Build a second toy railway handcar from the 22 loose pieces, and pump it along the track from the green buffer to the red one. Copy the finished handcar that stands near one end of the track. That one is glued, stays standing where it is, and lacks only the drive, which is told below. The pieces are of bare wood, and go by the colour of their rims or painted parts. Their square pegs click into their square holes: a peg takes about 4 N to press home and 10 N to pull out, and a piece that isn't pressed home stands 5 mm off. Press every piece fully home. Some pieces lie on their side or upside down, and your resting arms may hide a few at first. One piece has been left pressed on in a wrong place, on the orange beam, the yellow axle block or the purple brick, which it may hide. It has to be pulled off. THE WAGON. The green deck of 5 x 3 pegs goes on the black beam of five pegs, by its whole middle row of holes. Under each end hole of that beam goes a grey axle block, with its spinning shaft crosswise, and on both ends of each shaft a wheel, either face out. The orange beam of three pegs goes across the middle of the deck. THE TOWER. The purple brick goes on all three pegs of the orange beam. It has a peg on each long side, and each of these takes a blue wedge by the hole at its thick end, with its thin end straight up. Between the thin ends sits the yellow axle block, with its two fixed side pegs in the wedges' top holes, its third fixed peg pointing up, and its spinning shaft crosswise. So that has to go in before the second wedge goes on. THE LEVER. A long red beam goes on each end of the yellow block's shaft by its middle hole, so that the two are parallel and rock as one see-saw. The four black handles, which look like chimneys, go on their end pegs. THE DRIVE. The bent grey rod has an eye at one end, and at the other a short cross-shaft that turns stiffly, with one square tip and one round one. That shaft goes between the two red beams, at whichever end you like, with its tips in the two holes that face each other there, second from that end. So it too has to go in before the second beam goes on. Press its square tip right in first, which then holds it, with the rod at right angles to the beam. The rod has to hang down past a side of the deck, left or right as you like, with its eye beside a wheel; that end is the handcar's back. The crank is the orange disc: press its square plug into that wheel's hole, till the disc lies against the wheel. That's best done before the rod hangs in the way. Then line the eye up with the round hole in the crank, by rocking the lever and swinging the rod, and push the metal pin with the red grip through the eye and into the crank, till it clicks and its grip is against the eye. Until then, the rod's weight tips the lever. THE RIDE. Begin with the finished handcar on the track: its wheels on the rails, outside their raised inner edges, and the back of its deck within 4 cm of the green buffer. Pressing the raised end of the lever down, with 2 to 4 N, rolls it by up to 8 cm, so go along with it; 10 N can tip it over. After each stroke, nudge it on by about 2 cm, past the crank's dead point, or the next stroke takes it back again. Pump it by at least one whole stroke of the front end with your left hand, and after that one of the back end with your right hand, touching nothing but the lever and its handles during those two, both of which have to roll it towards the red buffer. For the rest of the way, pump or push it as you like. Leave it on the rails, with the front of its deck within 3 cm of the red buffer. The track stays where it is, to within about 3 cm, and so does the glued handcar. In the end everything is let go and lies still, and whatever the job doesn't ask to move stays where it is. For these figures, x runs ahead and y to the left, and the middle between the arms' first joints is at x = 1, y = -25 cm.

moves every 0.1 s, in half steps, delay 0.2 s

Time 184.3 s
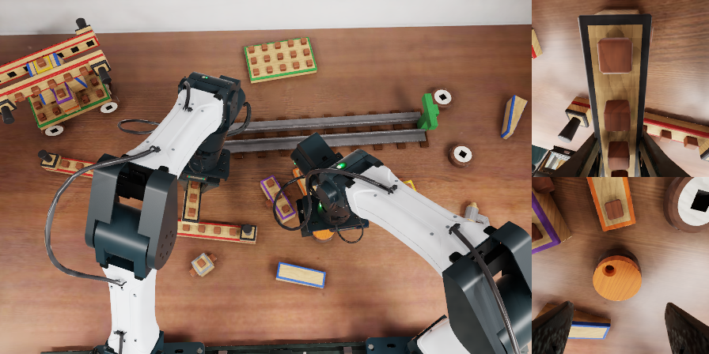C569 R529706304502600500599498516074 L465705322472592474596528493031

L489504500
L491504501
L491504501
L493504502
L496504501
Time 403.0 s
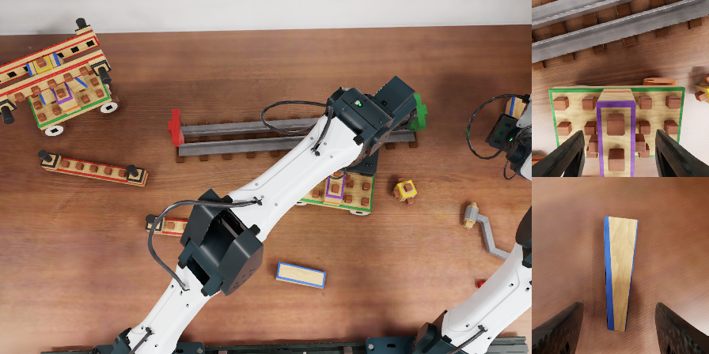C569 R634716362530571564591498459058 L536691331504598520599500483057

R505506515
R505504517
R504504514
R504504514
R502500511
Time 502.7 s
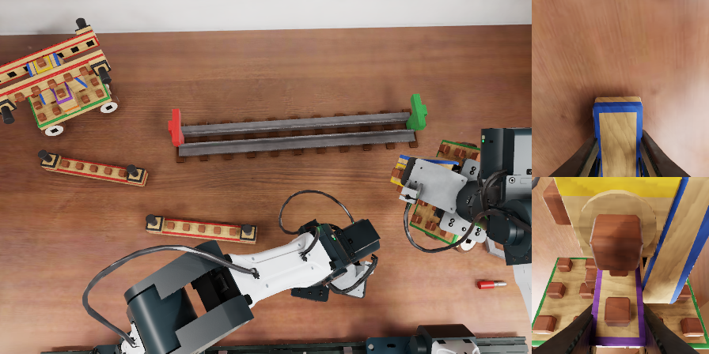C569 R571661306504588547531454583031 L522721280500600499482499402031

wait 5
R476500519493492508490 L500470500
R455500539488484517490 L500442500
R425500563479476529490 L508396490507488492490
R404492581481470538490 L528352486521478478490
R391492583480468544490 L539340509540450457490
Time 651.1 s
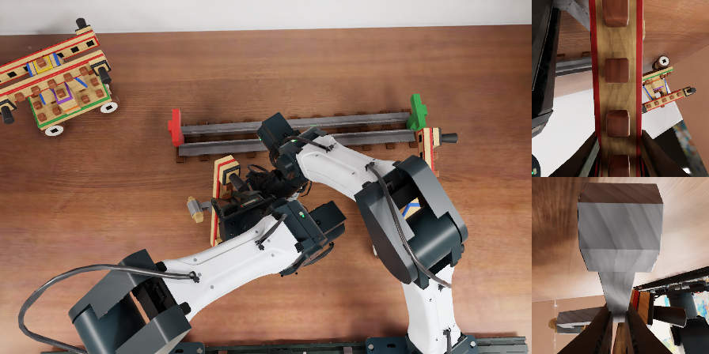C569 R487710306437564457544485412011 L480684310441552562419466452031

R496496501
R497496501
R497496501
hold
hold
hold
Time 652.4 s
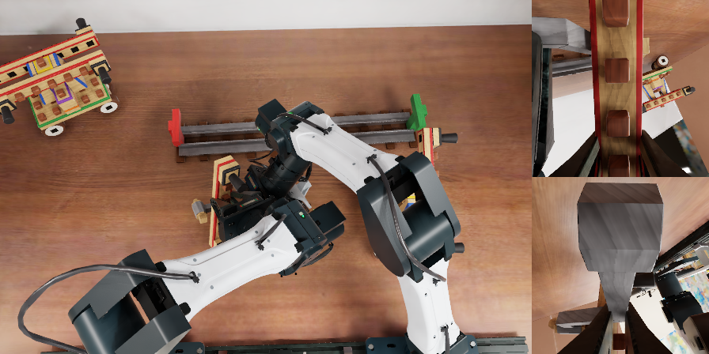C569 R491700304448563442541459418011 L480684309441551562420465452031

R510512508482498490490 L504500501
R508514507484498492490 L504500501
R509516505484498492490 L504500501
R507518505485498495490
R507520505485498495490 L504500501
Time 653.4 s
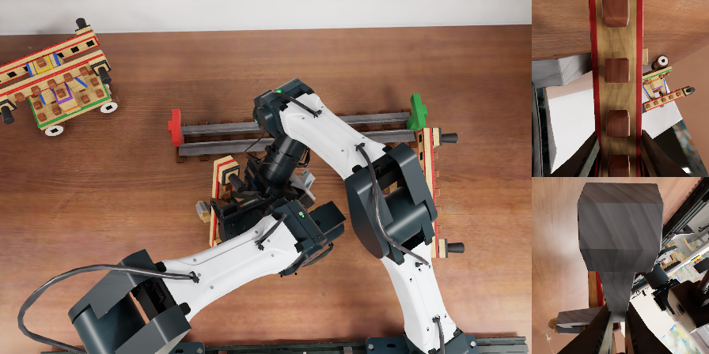C569 R492696305455560434540447425011 L480684309441552562420466452031

R521540495489502496490
R521536495489502496490
R518530498491502495490
R518530498491502495490
R518528498491502495490
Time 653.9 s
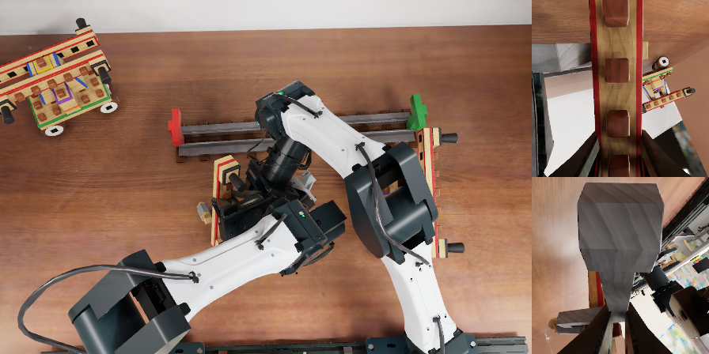C569 R493698305455560434540447425011 L481684310441552562419467451031

R518528498491502495490
R513526498493500495490
R509522499495500496490
R506520496495500496490
R503514497
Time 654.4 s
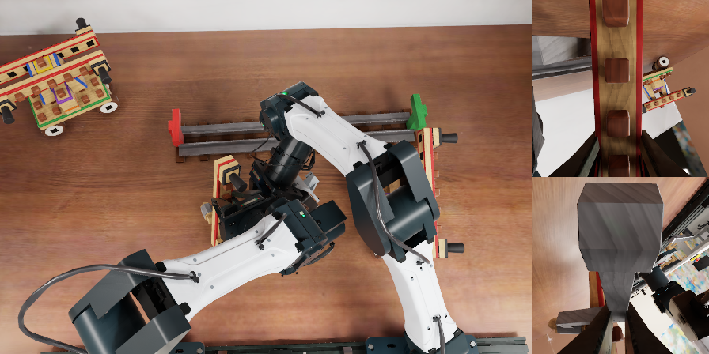C569 R494699305455559433539445426011 L481684310441552562419467451031

R502506501
hold
hold
hold
R504502499
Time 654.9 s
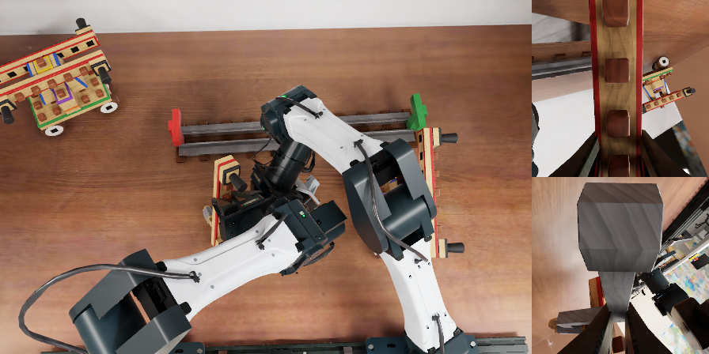C569 R495701304455558432539444427011 L481684310441552562419467451031

R507506498
R510508497
R511506498
R511504498
R511504498
R512504496
R514502496
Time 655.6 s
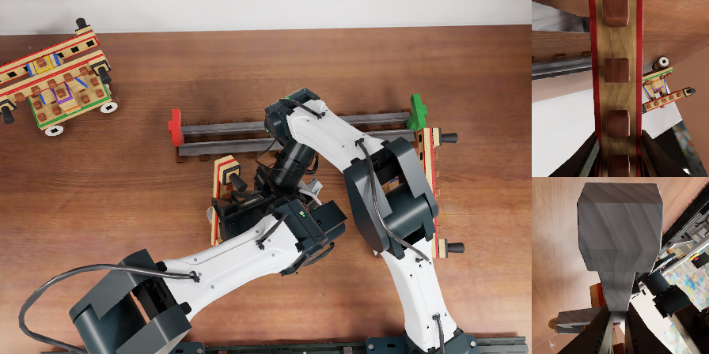C569 R497703304455557432538443427011 L481684310441552562419467451031

R512498496
R508494496
R506492496
R505492498
R505492498
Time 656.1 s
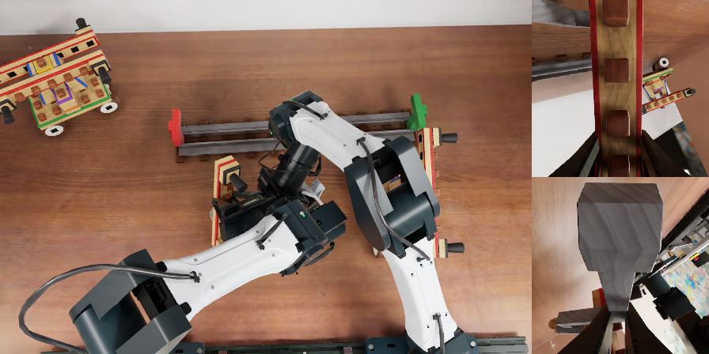C569 R498705304454557432538443427011 L481684310441552562419467451031

R505492498
R505492498
R505492498
R503492497
R503490499
R503490499
R501490498 L497498501
R501492498 L497498501
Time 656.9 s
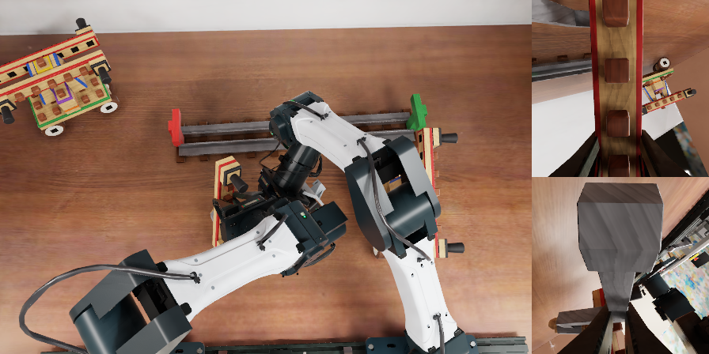C569 R498705303455557432538443427011 L481684309442553562419467452031

R499494497 L495498502
R499494497 L495500502
R498496499 L495500502
R498496499 L495500502
R495502502497502501490 L496500501
R494508506497504503490 L495500502
R493508508 L495500502
R491508507 L496500501
R478518520506502506490 L496500501
R467526529513500511490 L496500501
R461530533517500512490 L496500501
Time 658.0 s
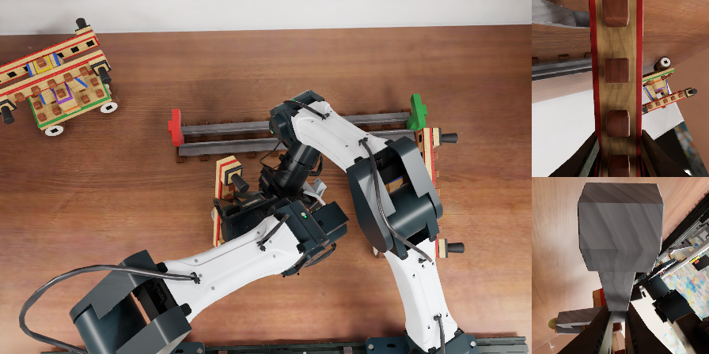C569 R498705304455559433538444426011 L481684310442552562419467452031

R459526526523500514490 L500504494
R458520517528498518490 L503508491495500496490
R470512502518498510490 L503510491493500495490
R474500495516500510490 L503510491493500495490
R470500500519500513490 L503508491495500496490
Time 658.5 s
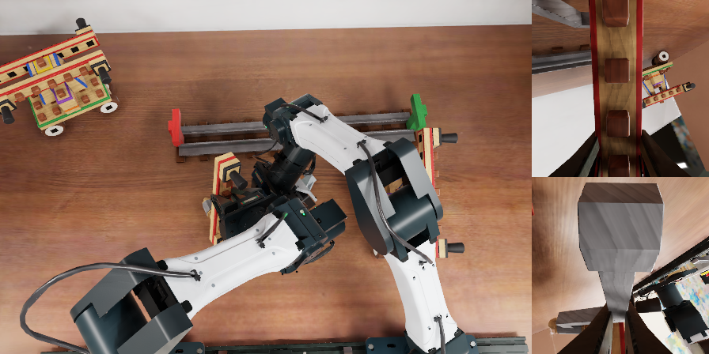C569 R494708308450564442544461419011 L480683311440549563420466451031

R470500500518500510490 L503506492
R471500498518500510490 L502504494
R471502498519500511490
R471502498517500512490
R477502498510500508490
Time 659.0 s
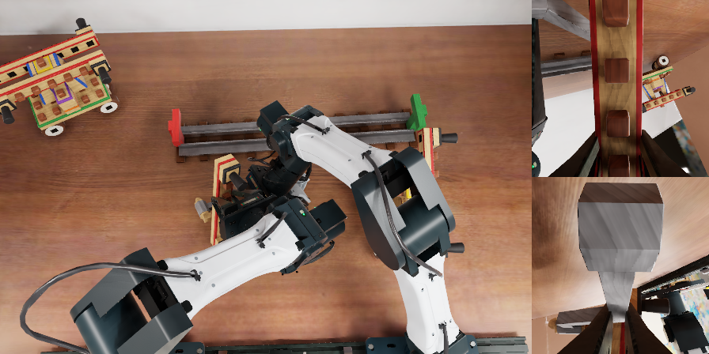C569 R491708308446569451548478415011 L480684310441552562420466451031

R481502500
R485504501
R484504503
R484502503
R483502505
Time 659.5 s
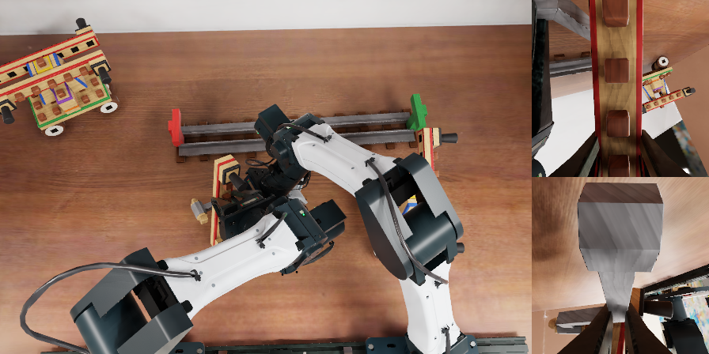C569 R490708307445570454549482415011 L480684310441552562420466451031

R487502502
R490500503
R493500502
R495500502
R495500502
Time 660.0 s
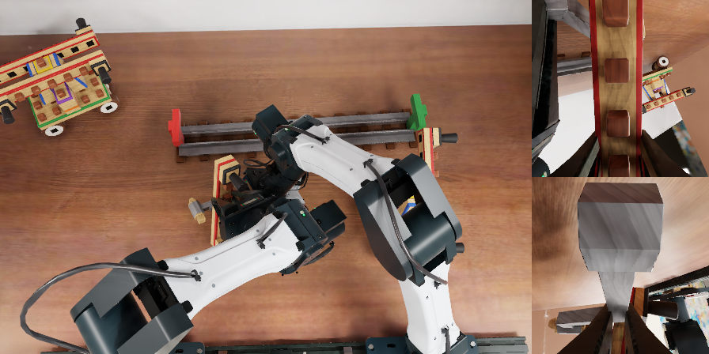C569 R488708307445570455549483414011 L480684310441552562420466451031

R495502502
R495502502
R497502503
R497502503
R499504502
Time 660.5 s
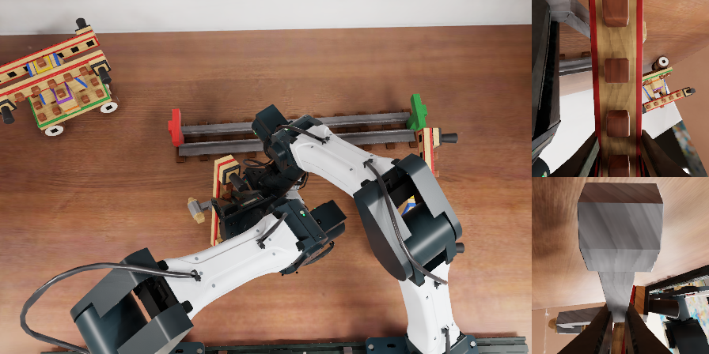C569 R488708307444569455549483414011 L480684310441552562420466451031

R500506500
R501506498
R501506498
R501506498
R500506500
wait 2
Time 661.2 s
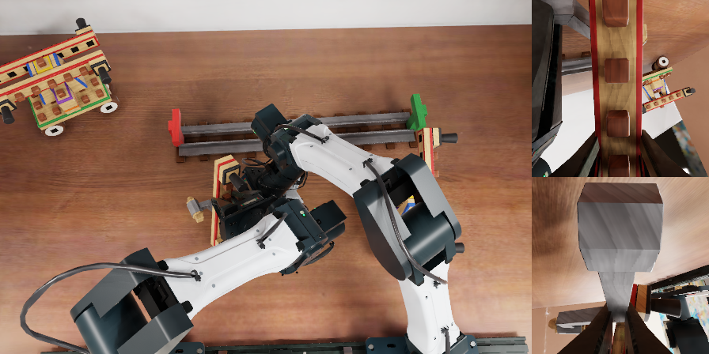C569 R488708307444569455549483414011 L480684310441552562420466451031

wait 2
R510500495
R521500488 L503498499
R529500485
R534498480
R531490485504500501490
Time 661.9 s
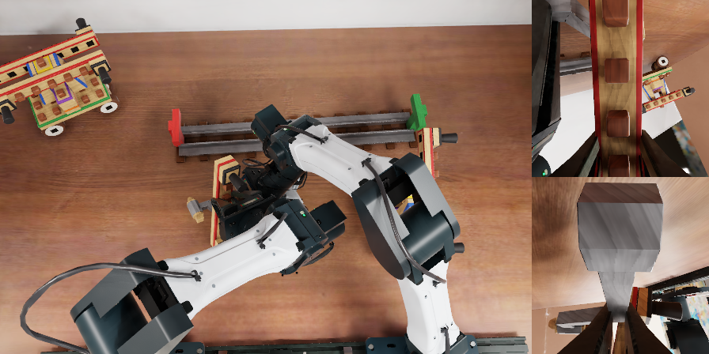C569 R488709306444569454549482415011 L480684309441552562420466451031

R529482491507500505490
R527476495509500505490
R527476497507502505490
R525476500507502505490
R524476504505502504490
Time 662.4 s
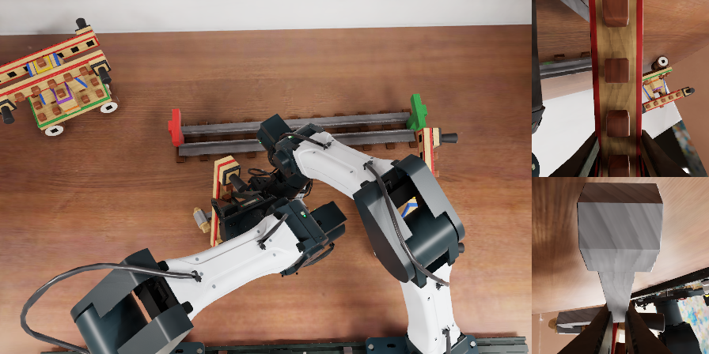C569 R491711303445569453550481415011 L480684309441552562420466451031

R525476507505502504490
R525474507506502502490
R522474503506502502490
R518476502506500502490
R518476502506500502490
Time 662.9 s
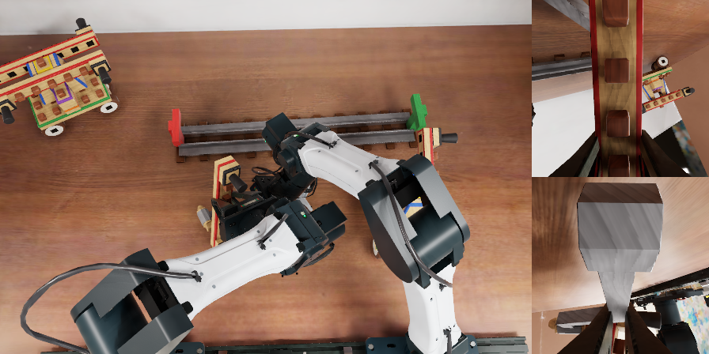C569 R493710304445569453549482415011 L480684309441552562420466451031

R518478504506502502490
R515478505506502502490
R515484501
R510494497
R508502494
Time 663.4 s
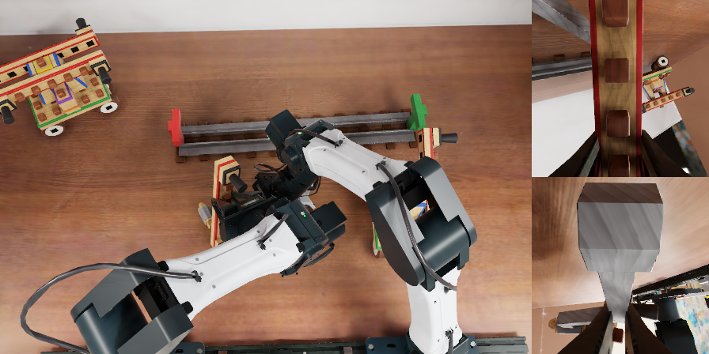C569 R494707305443569455549485414011 L480684310441552562420466451031

R505504498
R502502501
R502502501
hold
hold
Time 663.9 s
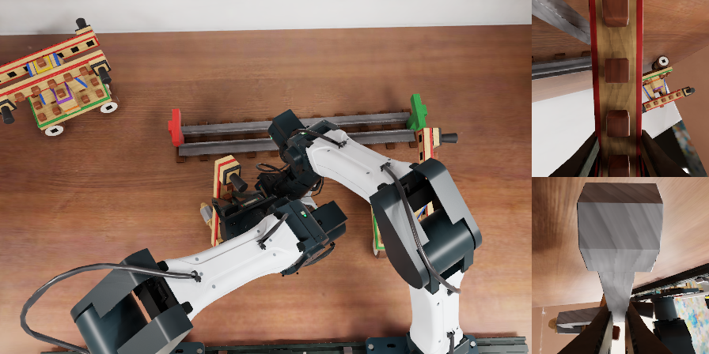C569 R495707304444569455549485414011 L481684310441552562420466451031

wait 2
R503498503
R507496505
R509494505
R508492507
R506490508
R506488508
R507486511
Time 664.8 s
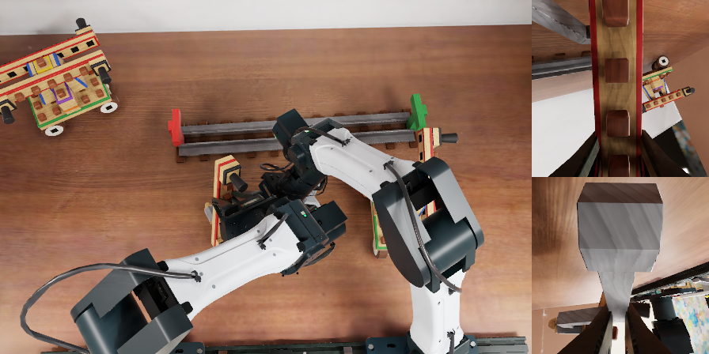C569 R497707304444569454549483414011 L481684310441552562419467451031

R506486513 L496502501
R504486512505498504490 L496502501
R500488513505500504490 L494502500
R500488513505500504490 L494502500
R498488512 L494502500
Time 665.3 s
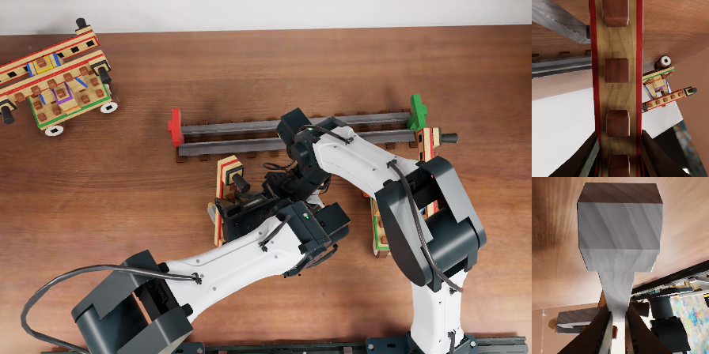C569 R498707304444569454549482415011 L482684310442552563419468451031

R498488512 L494502500
R498488512 L494502500
R499488510 L494502500
R499490510 L494502500
R498494506 L494502498
R499498504 L494504498
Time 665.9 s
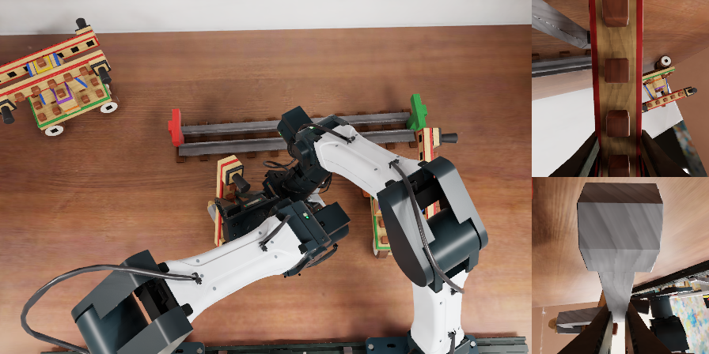C569 R498705305444569455550484415011 L482683310442551563419468451031

L494504498
L494504498
R501496498495498496490 L492504499499500504490
R505492493489494494490 L489502500
R503494492486492493490 L487504500498500506490
R500500489480490497490 L486508497497500508490
R498508489478484501490 L486514497494500511490
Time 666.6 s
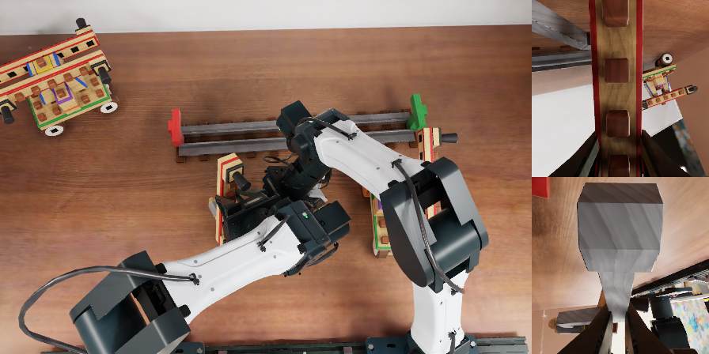C569 R499703307448572454549482415011 L482682311443551565418471451031

R496510492478476503490 L484514497494500511490
R503514484480470504490 L481502506501500515490
R510516476484466503490 L476492513508502520490
R514516465490472505490 L474484519513502524490
R518518453492478504490 L471478522516502527490
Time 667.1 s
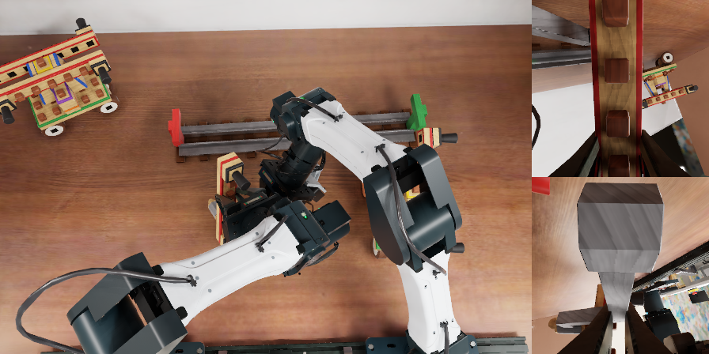C569 R499702308455569442556471422011 L482681311443550565418471451031

R518518449491482501490 L471478522518502527490
R516520453491492495490 L481480519516502522490
R518516453493494491490 L481482519514502522490
R518518455496490492490 L483480517514502520490
R518520460499486496490 L483480517514502520490
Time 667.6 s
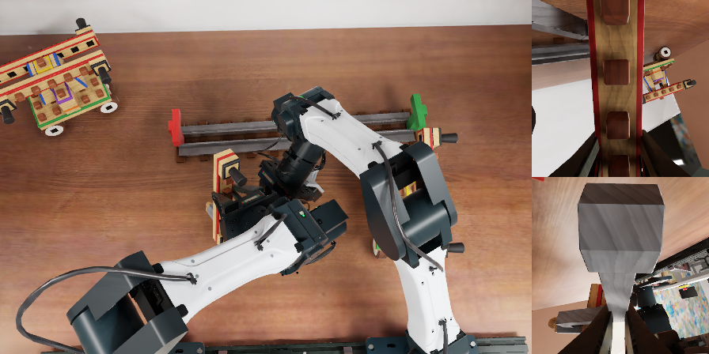C569 R499702307452565441559474424011 L481681311441547566419469450031

R519520462496480494490 L483482517514502520490
R522520467493474491490 L483482517514502520490
R523518466489476488490 L483482517514502520490
R521524465488480485490 L481486517512500519490
R518532462491484490490 L482492515509500516490
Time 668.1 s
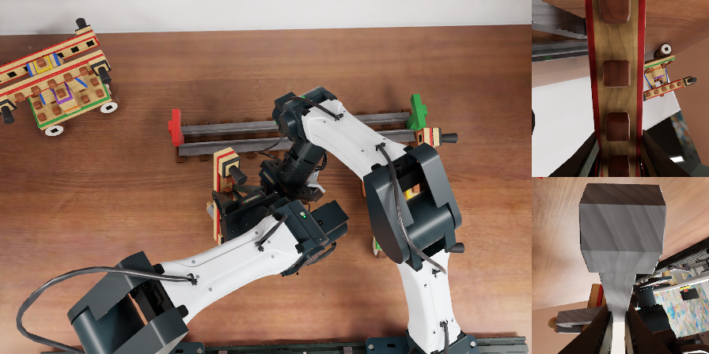C569 R499700307454566441560474424011 L481680312441544568419469450031

R516534461494486494490 L483494513507500515490
R516534459494486494490 L481494512507500515490
R516534459494486494490 L483494513507500515490
R520532460494484492490 L483492513508498513490
R519530462495484490490 L485492514508498513490
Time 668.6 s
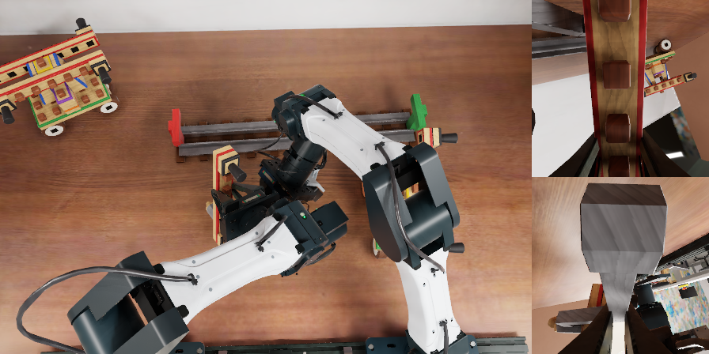C569 R499700307453565440559474424011 L481679312441543568419468451031

R519530462495484490490 L485492514509498512490
R519530462495484490490 L485492514509498512490
R519530462495484490490 L485492514508498513490
R519530462495484490490 L485492514508498513490
R515530469496488492490 L487502506502498507490
R513528475496492492490 L491510501497496503490
R510528478496494492490 L492516497494496500490
R508528482496496492490 L493518495492496499490
R507526486496496492490 L494522492488496498490
R506526487496498492490 L498528489487496495490
R505526491498500493490 L499532485484496492490
R502526494498502493490 L501536479480494491490
R502526494496502492490 L502538477478494490490
R502524494496502494490 L503536480480494491490
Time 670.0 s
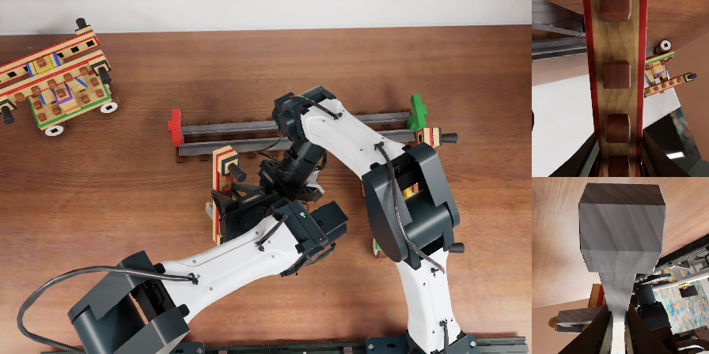C569 R499700307452565440559473424011 L481680312441544568419468451031

R502524494496502494490 L503536480480496491490
R502524494496502494490 L503536480480496491490
R502524494496502494490 L503536480480496491490
R502524494496502494490 L503536480480496491490
R502522494498502495490 L503534480480496491490
R501520496 L503532480482496492490
R501516498 L502528482485498495490
R502510501 L503522486487498495490
R501508503 L502518488489498496490
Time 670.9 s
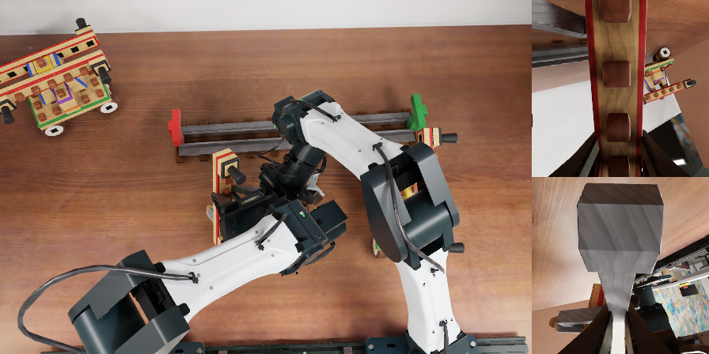C569 R499702305453564440559472424011 L481682311441548565419467451031

R501506504 L504516489491498497490
R500504506 L503512491492500497490
R500504506 L503510492494500498490
R500504506 L503508492494500498490
R500502506 L503508492494500498490
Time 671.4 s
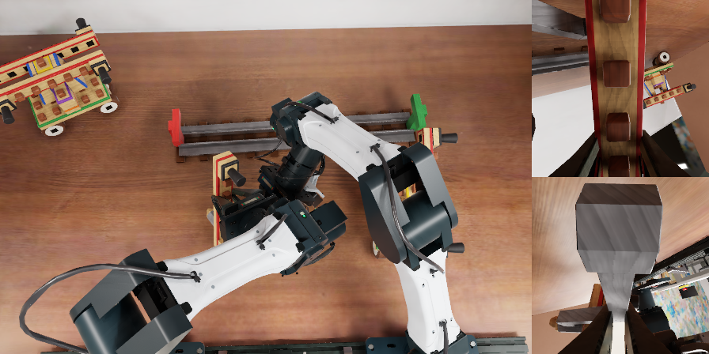C569 R499703305455565439559471424011 L481683310441550564419467451031

R498502506492500504490 L499504496496500499490
R496502505485500505490 L499500497499500502490
R495500509483498505490
R493496514488498504490 L499492502
R502494505491492501490 L494476513513504511490
R512492496492486499490 L488464523521504518490
R518492485496484501490 L486454529528506523490
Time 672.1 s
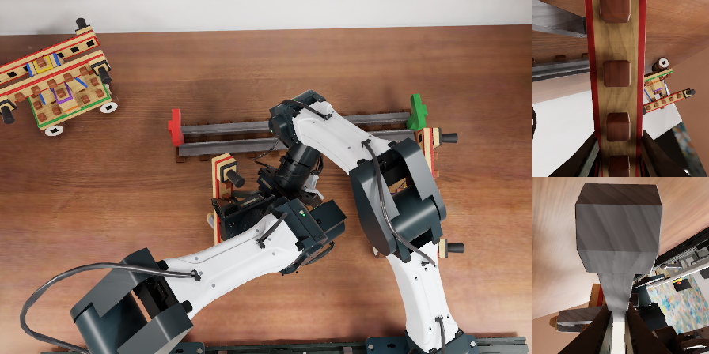C569 R499704304458561433560463429011 L480685310441552561420467451031

R522494478501482503490 L484446535533506526490
R523494476501484503490 L484446535533506526490
R520490473498492499490 L484446535533506526490
R521486469498498495490 L484446535531508526490
R520488473502494501490 L486444535534508524490
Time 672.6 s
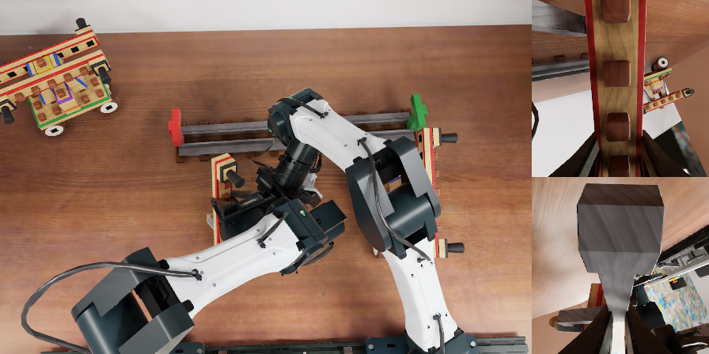C569 R499704304457559432561463430011 L480685310440552561420466451031

R520490479507488505490 L486442535534508524490
R522490484503478503490 L486442535534508524490
R527490488499468497490 L486442535534508524490
R527490490499468497490 L486442535532508524490
R524494485495476496490 L482446534530506523490
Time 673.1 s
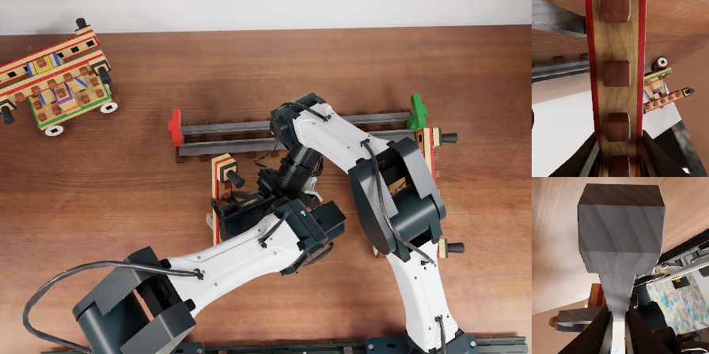C569 R499704304457560432561464429011 L481685310440551562420466451031

R526494479493482491490 L482448532528504523490
R522496478498486495490 L482448532528504523490
R519498477504490501490 L482450532529504521490
R519498477502490501490 L482450532528506523490
R523494476501488498490 L485448531529506521490
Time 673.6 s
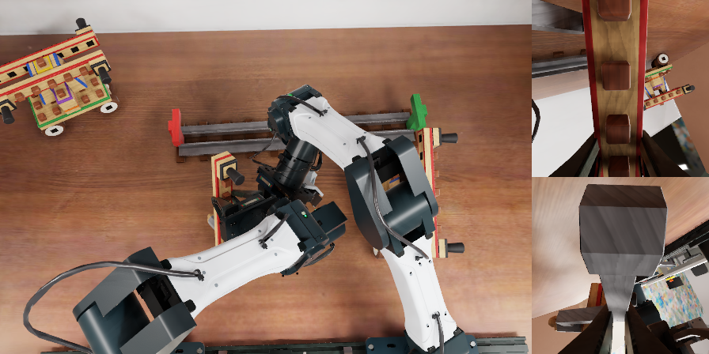C569 R499704304459559430562462431011 L480684310440550562420465451031

R524492479502488494490 L487446531529506521490
R524492479502488494490 L487446531529506521490
R524490479502488494490 L487446531531506521490
R524490481502486494490 L487446531531506521490
R524490481502486494490 L487446531531506521490
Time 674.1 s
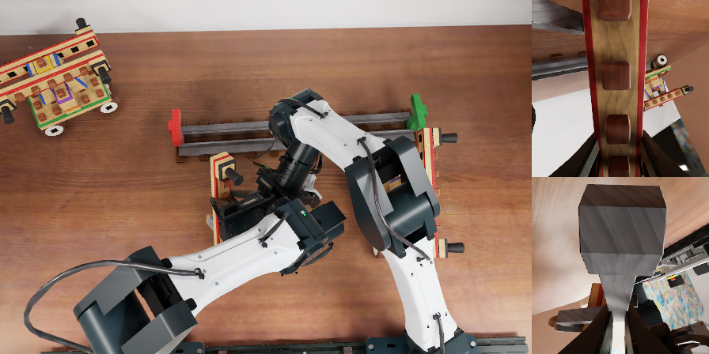C569 R499704303457558431562464431011 L480685310439550562420465451031

R524490481502486494490 L487446531531508521490
R529490476502484494490 L485438537534508524490
R531490473502480494490 L484432541537508528490
R535490468501478492490 L483428543540510531490
R537490466501476492490 L482422547543510534490
R540490463501474492490 L479418548547510535490
R544490460501470492490 L478412552548510538490
R544490458501470492490 L478412552550510539490
R544492460503470491490 L478414552548510538490
R544492460503470491490 L480416550549510536490
R544494460503468491490 L480416550547510535490
R544494460503468491490 L478416550547510535490
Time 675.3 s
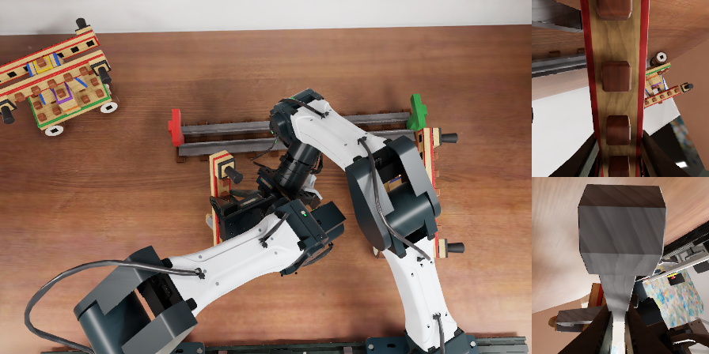C569 R499704303456557431562463431011 L480684310439548563421465450031

R544494460503468491490 L478416550547510535490
R544494460503468491490 L479416548547510535490
R545494461503468491490 L479416548547510535490
R544494460503468491490 L479418548547510535490
R544494460503468491490 L478418550547510535490
R544494460504468489490 L478418550547510535490
R529496478505482493490 L487444531531506521490
R514496496506494496490 L495470515514504507490
R502494507505502498490 L504488501503502499490
R493494519504512499490 L511506487491500488490
R494492517502510501490 L510502489493500491490
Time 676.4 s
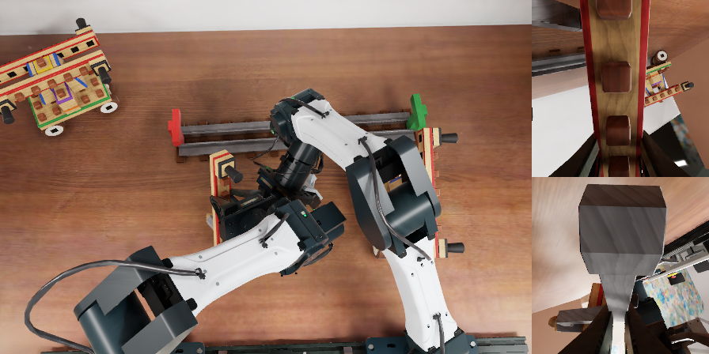C569 R499704303456557431562463431011 L480684311439548563421465450031

R495490515503508499490 L510500491494500492490
R497488514502508501490 L509496493496502494490
R497486514502508501490 L508494494
R497486516502508501490 L508492494
R497486514501508503490 L508492494
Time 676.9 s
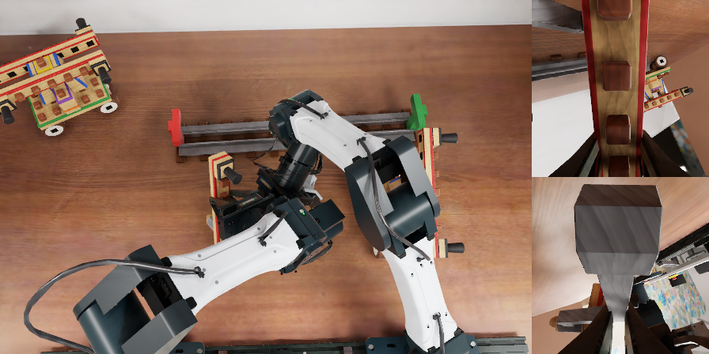C569 R499705303457558431561462430011 L479685310439550561421465450031

R497486516501508503490 L508492494
R497486516501508503490 L508492494
R497486516501508503529 L508492494
R497486516501508503529 L508492494
R498484512501506503520 L511486500
R492480497 L510474514518504498490
R489482490501496504500 L509470518522504499490
